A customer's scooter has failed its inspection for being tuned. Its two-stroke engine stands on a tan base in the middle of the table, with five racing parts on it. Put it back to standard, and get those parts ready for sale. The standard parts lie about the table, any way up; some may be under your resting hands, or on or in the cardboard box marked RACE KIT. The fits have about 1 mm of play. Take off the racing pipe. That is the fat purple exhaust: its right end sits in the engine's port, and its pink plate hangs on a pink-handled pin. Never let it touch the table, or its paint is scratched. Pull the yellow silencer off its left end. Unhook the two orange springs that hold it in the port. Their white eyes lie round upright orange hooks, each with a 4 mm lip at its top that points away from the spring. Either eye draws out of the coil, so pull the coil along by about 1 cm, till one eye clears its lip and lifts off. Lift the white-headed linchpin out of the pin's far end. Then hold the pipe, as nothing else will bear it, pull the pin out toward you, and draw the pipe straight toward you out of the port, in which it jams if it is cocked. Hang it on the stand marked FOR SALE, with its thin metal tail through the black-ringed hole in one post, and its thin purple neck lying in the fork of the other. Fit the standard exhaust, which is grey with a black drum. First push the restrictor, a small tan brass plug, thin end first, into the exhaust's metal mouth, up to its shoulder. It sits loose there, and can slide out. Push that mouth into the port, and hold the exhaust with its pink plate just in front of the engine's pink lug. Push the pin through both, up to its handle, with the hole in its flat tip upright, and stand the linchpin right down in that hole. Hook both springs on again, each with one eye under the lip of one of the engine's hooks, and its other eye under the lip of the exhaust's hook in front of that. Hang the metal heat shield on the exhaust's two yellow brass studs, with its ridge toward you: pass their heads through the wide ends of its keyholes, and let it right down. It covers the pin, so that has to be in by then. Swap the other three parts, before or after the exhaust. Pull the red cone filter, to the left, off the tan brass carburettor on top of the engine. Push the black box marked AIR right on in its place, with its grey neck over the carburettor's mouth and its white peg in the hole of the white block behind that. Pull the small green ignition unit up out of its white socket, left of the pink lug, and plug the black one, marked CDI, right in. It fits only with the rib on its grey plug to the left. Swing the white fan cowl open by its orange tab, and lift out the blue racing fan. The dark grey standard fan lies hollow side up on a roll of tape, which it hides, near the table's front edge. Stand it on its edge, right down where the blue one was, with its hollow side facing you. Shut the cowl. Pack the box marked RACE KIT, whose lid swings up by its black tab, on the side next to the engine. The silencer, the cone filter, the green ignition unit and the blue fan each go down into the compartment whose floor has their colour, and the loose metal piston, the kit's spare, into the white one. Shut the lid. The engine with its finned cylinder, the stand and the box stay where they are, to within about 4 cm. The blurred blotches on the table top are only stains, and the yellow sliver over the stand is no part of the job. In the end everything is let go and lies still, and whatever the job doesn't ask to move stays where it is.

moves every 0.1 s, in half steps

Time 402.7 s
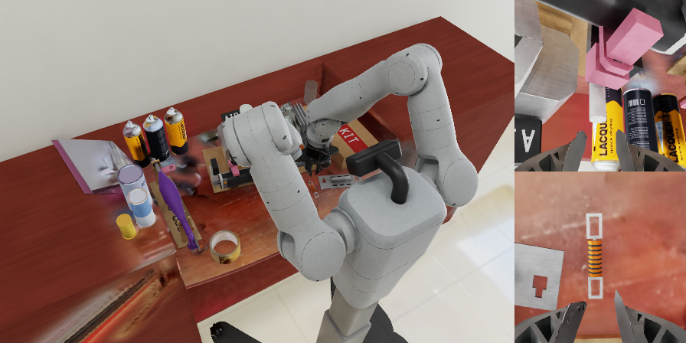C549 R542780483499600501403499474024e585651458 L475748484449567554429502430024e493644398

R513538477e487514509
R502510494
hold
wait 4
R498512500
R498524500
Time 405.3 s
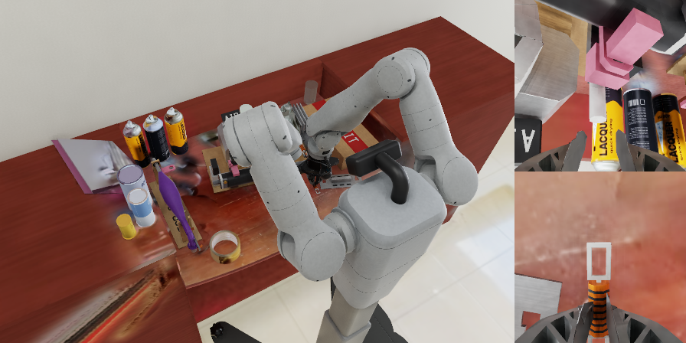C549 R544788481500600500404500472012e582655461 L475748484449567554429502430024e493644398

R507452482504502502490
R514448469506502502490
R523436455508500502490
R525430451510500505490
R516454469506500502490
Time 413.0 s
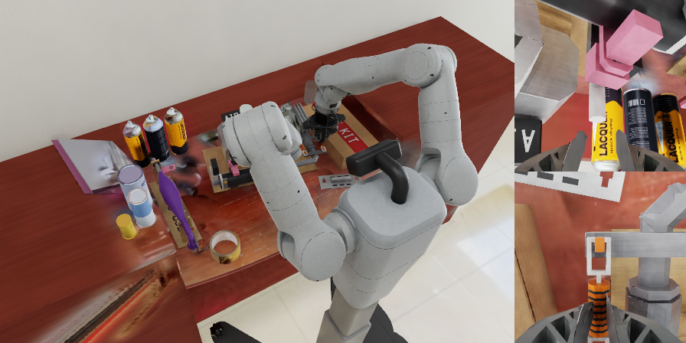C549 R550769513499600502404500473011e599657470 L475748484449567554429502430024e493644398

hold
hold
R500500500502498500514
R500500500502498500514
R500500498500500500511
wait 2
R498498502
hold
R498476500
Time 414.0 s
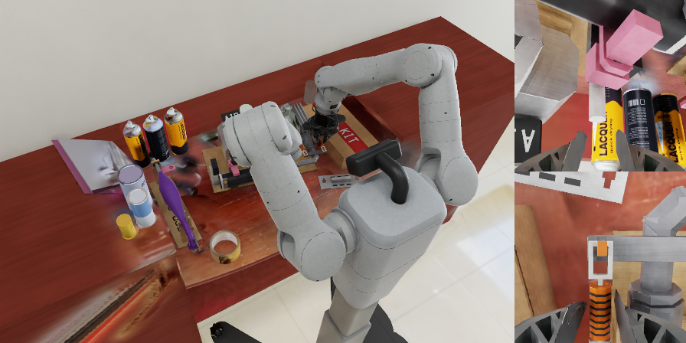C549 R550769512500600503404500472024e600656470 L475748484449567554429502430024e493644398

R498454500
R498440504
R498436504
R498422502
R498410502
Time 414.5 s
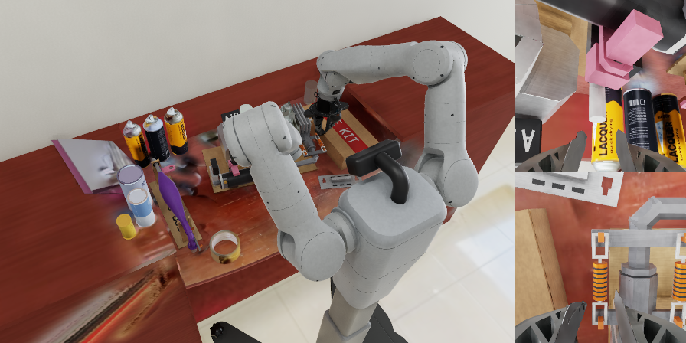C549 R550753512500600502404500473024e602651465 L475748484449567554429502430024e493644398

R498440506e517486487
R498478506e514500501
R496500500
hold
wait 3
R564490534504512492500e526496498
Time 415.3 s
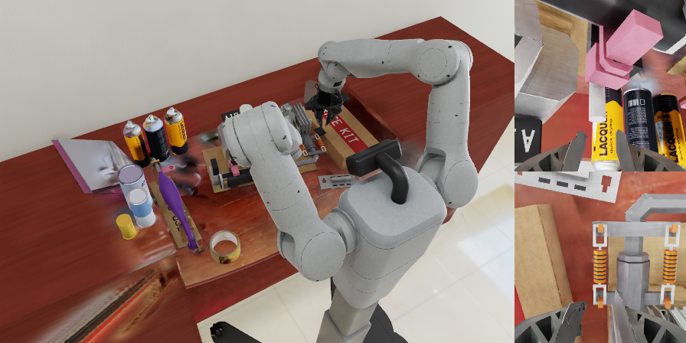C549 R552748513500600503404501474024e606649463 L475748484449567554429502430024e493644398

R715466590514540473500e579492489
R832452601517562457500e620492479
R715470549508542474500e579496483
R624488508501524488500e547500489
R562492500500512492500e523500491
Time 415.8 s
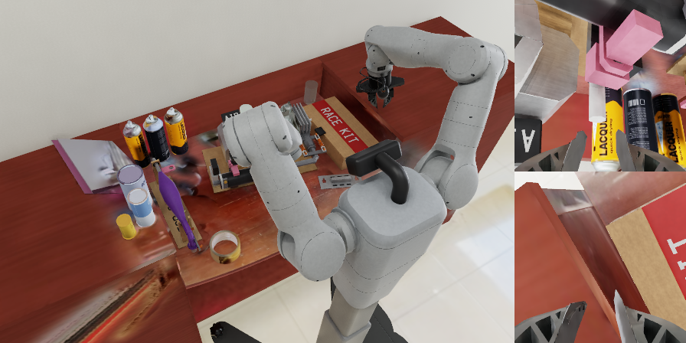C549 R600742527524597507403524505024e622648460 L475748484449567554429502430024e493644398

R534496502500506496500
hold
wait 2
L512506507498498500500e505504514
L549524519490490495500e521514549
L612550529481484487500e543532589
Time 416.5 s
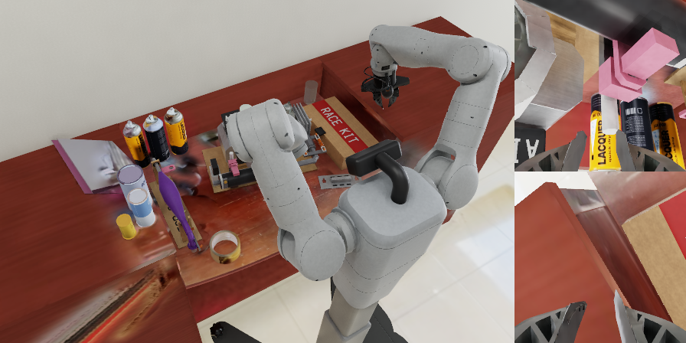C549 R604741527526596506404525508024e624649460 L481751486447570548434501425024e496646404

L679578521471484478500e557550612
L725596492464486472500e563564612
L723590464462490470500e558564594
L659560462471496476500e541546557
L569526482487500489500e519520523
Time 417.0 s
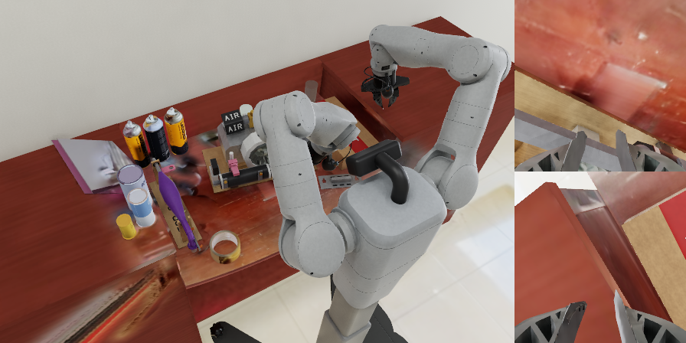C549 R604741527526596506404525508024e624649460 L525768481460589521442493419024e508658424

L516506497
hold
hold
hold
L514508503500496496500e504506506
L545524513501482482500e503524520
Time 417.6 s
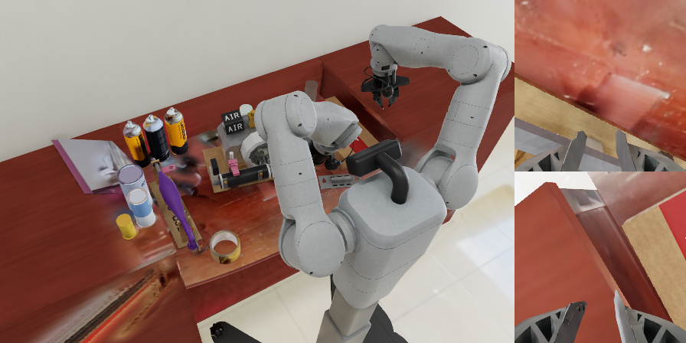C549 R604741527526596506404525508024e624649460 L528769481463591519444495417024e509660426

L587540525502466466500e502546536
L618550533501452454500e501568546
L634554534497442448500e503582550
L630550530491438449500e507586547
L615542525487442455500e510584539
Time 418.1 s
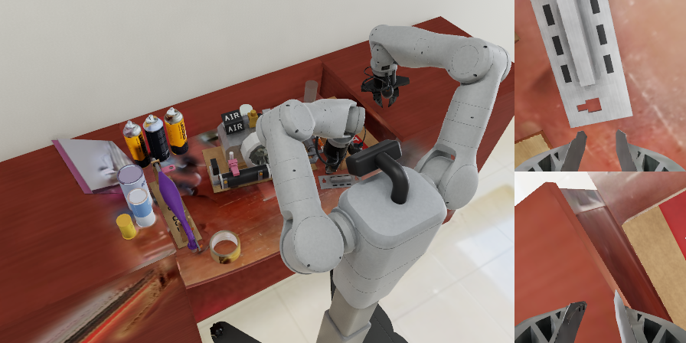C549 R604741527526596506404525508024e624649460 L558780490496600507491506401024e510675436

L591532518486454465500e510570529
L556522509489472479500e507546516
L524510501495490492500e503522508
L506504500
hold
